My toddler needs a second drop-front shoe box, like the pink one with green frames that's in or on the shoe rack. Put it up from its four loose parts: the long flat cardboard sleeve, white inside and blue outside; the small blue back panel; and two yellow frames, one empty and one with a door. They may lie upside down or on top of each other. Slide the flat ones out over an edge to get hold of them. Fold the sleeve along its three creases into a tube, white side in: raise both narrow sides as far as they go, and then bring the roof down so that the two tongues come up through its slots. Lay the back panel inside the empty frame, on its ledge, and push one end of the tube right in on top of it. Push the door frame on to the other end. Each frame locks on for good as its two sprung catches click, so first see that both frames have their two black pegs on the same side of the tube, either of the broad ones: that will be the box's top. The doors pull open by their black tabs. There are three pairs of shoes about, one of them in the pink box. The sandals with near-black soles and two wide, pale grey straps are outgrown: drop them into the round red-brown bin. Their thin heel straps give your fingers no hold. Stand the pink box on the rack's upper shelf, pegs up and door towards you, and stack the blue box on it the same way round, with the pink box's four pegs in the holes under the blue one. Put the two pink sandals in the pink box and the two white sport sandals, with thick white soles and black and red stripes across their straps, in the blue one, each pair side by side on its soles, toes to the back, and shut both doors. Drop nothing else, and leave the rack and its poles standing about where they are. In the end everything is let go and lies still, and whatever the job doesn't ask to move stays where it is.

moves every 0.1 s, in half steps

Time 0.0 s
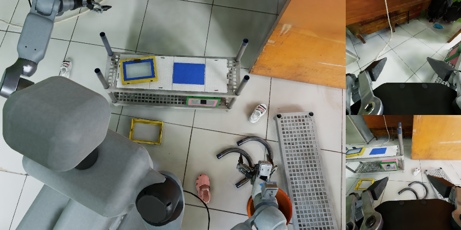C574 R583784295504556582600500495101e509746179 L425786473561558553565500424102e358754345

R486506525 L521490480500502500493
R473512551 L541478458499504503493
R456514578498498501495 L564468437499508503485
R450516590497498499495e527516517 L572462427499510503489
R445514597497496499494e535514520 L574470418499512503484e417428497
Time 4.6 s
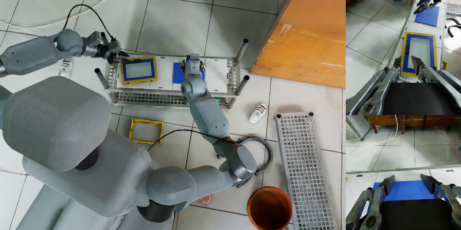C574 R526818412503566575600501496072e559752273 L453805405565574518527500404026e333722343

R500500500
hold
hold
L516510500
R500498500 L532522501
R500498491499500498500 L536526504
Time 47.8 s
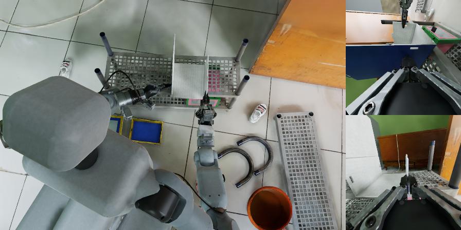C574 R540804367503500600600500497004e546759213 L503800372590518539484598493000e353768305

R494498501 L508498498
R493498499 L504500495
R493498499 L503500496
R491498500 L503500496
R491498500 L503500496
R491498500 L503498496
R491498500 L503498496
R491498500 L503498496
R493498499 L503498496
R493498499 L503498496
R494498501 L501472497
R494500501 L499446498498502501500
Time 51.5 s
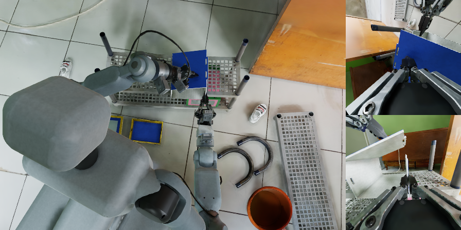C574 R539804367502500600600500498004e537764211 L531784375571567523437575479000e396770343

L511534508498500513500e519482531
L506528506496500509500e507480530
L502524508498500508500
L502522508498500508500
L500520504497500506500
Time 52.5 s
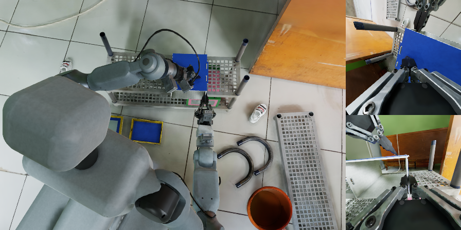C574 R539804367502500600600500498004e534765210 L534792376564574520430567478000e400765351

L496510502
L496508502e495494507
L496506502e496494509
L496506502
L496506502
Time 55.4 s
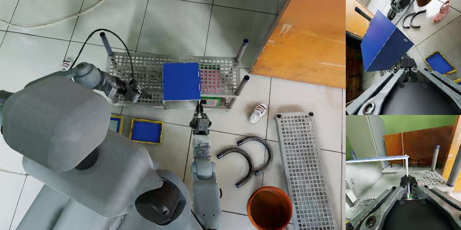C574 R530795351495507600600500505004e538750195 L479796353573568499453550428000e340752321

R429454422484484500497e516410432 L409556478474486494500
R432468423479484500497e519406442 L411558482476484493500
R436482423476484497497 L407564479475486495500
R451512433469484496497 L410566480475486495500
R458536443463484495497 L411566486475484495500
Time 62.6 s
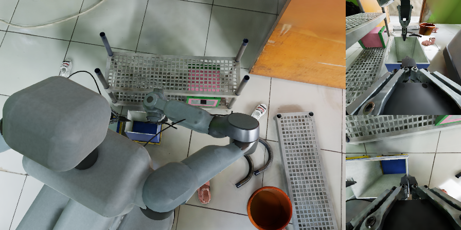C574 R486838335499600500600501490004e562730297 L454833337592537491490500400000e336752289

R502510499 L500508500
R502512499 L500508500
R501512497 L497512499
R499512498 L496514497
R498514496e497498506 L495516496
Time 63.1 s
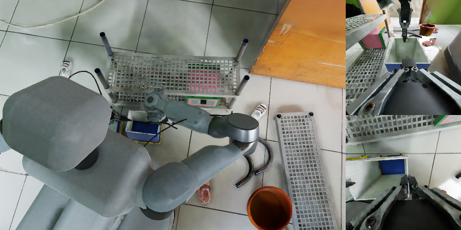C574 R487840336500600500599500490004e562730297 L455833338593535491490501400000e337753289

R495514496e497498506 L493520495
R500500500 L500500500500500500500
R500500500 L500500500
hold
hold
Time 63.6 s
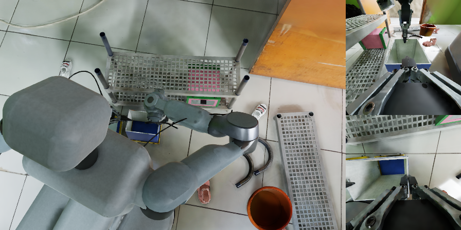C574 R487840336500600500599500490004e562729298 L456833338593535491490501400000e337754289

hold
R502504499501500502497 L499498498
R504504498501500506497 L499494498
R505504497501500506497 L499494498
R507504496501500506497 L499496498
R504504498
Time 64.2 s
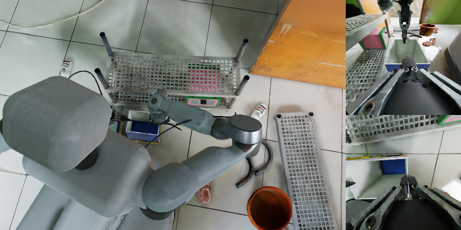C574 R487841336495600501599505490004e564729295 L456833338593536491490501400000e337753289

R505506497
R504506498
R504506498
R504506498
R504506498
R504504498
R504504498
R504504498
R504504498
R504504498
R504504498
R504502498
R504500498
R505500497
R510500497
R512500498
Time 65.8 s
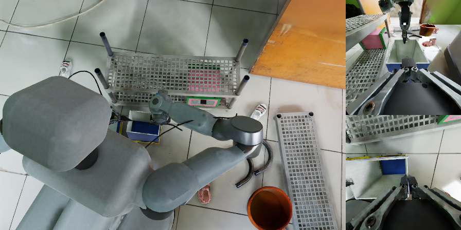C574 R488841336494600501599506490004e565729294 L456832338593536491490501400000e337753289

R512500498
R509500500
R505502502e500492504
R504500503
R505500502
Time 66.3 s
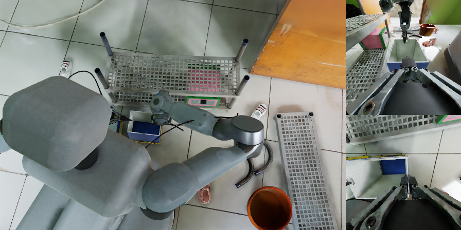C574 R489841335494600501599506491004e565727294 L456832338593536491490501400000e337753289

R504500500
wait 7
L504502500
L508506498
L509508495499500503500
L509508495
R498500501 L505506497
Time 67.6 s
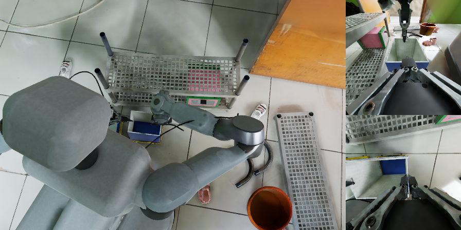C574 R489841335494600501599506490004e565727294 L457833337593537491490501400000e337754289

R496500502498500496497 L500510500
R494500501e488496520 L494512501
R492502502500500496497 L493512499
R492502502 L493510499
R492502502500500496497 L493512499
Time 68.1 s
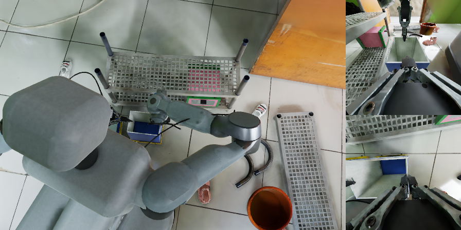C574 R488841336498600501599502490004e563727298 L456835338593536492491501400000e338754289

R492502502 L493512499
R491504500500500496497 L492512498
R493504499 L495510498
R495504498 L496510497
R495504498 L496510497
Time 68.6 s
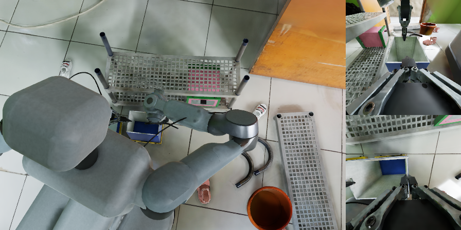C574 R488841336501600501600499490004e561728299 L455836338593536492490501400000e337754289

R495504498 L496510497
R495504498 L496510497
R495504498 L496510497
R495504498 L496510497
R495504498 L496510497
R495504498 L496510497
R495504498 L496510497
R495504498 L496510497
R495504498 L496510497
R497504499 L486500499
R499502498 L473488501
R500500500500500500514 L450490504500500504514
R500498500502500499511 L437496509501500506506
R503480501502500499518 L423520516502500512506
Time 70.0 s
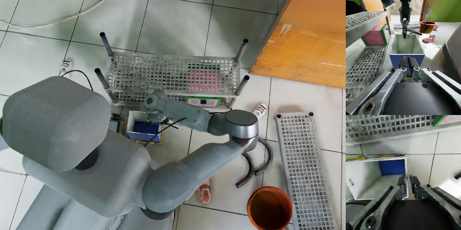C574 R488840336502600501599498490014e562727299 L445835340592539492491501400006e333749290

R502462499502500499512 L418540521500500518500
R515450508512498501512 L417560524501500522506
R525446514519496501506 L421570526501498527506
R551460518530496500508 L425574529501498527510
R562478523538496500506 L428570531502498524507
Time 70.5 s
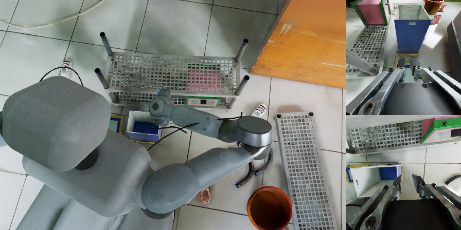C574 R498830341503598520600498491030e570721290 L425850346582557493491500400014e330745294

R576498514538498500507e551498396 L426572531502498526510
R574508515538498500500e540504392 L425572529501498527507
R576518511536498499505 L437560527501498522509
R576520514536498499500 L447552524500498518505
R581522516538500498505 L463538515500498513505
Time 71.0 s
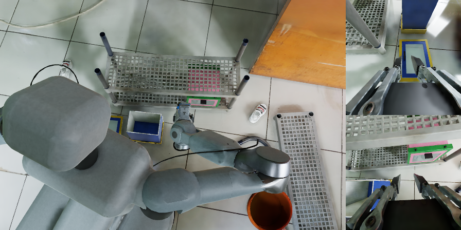C574 R518831349504583555600500493037e579719266 L409865352569572495493500400025e331746297

R584524517538500498500e508512421 L473528512501498511500
R581528516535498497506e503516433 L487514505
R582528518533498498505 L496504502
R568524516529498498506
R560522511521500498500
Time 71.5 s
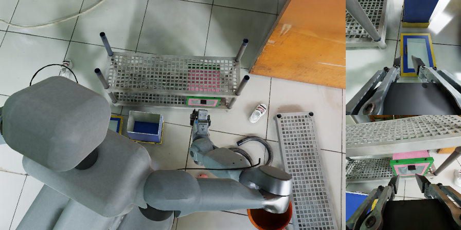C574 R537835355503562578600500495045e580722253 L407867353567574496494500400027e331747298

R538518507514498497500
R528514506510498497500
R510510502
R500506500
R494502501
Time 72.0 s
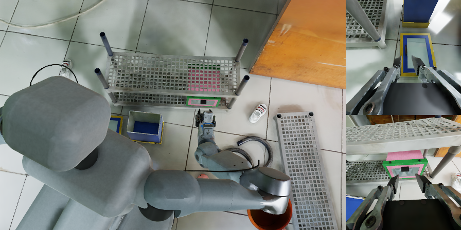C574 R542837356504557582600499496046e580724252 L407867353567574496493500400027e331747298

R494502501
hold
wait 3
L513512500
L526524498
L537530496
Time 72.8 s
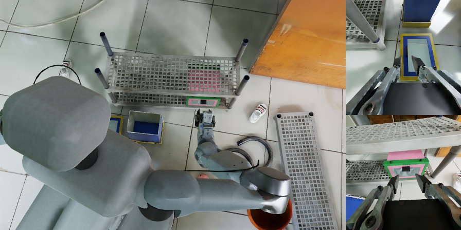C574 R541837356503557582600500496046e579724253 L410870353567574496493500400027e333750298

L537534496
L529528498
L521522498
L512516501
L509512500
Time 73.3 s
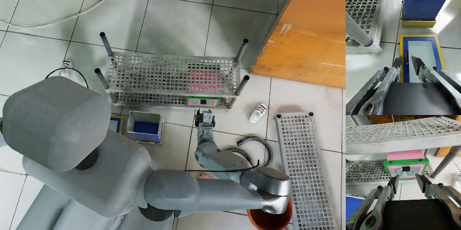C574 R541837356503557582600500496046e579724253 L416876353567574496493500400027e338755299

L502506499500500500473
L502502499499500498473
L501502497499500498482
hold
hold
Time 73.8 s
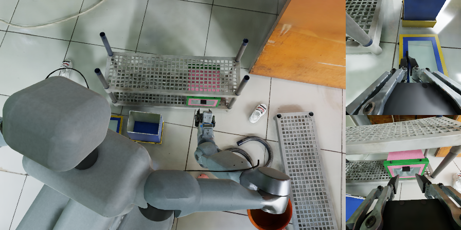C574 R541837356503557582600500496046e579724253 L416876353567574495493500400005e338756299

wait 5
R499508512
R501516522
R502522533
R505528536
R504526537
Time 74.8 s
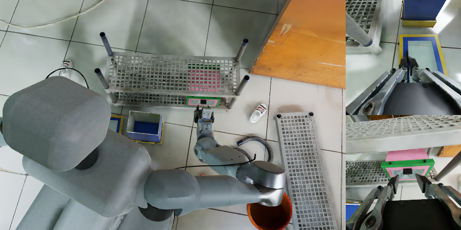C574 R541842363503557582600500497046e578728258 L416876353567574495493500400005e338756299

R507526535
R507518526
R507514517e493518504
R505510509e495514498
R502506508
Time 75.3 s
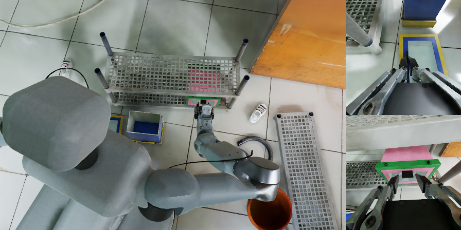C574 R541846368503557582600499496046e575732261 L416876353567574495493500400005e338756299

R501502506500502500495
R501500502500502500495
R502502499500502500495
R502500499500500500495
R502500499500500500495
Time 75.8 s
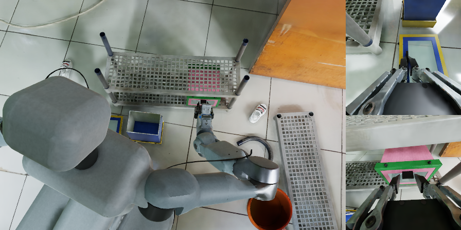C574 R541846368504557582600500496040e575733262 L416876353567574495493500400005e338756299

R502500499500500500495
R503500501500500500495
R503500501500500500495
R504498500500502500495
R502498499500502500495
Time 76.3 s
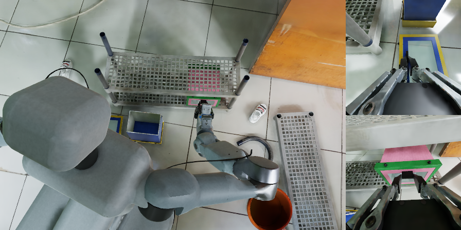C574 R541846368504557582600499496032e575733262 L416876353567574496493500400005e338756299

R502498499500500500495
R502500499500500500495
R502500499500500500495
R502498499500500500495
R502498499500500500495
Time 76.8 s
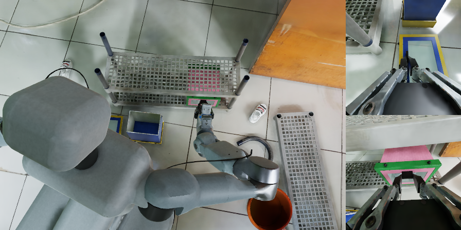C574 R541846368504557582600500496030e575733262 L416876353567574496493500400005e338756299

R502500499500500500508
hold
hold
hold
R501502488503500501500 L501476497500504500496
R499506478 L501450497500508500496
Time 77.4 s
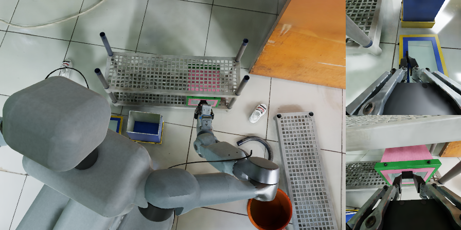C574 R541846367503556583600500496030e575733261 L416874352567574494492500400005e337754299

R500514466504500500500 L502424499500512500496
R501518459 L505412497500516500496
R500526453504502498500 L508404494500518500496
R501528454504502500500e492524468 L509402495501518497496
R500534457e488528465 L510400493501520497496
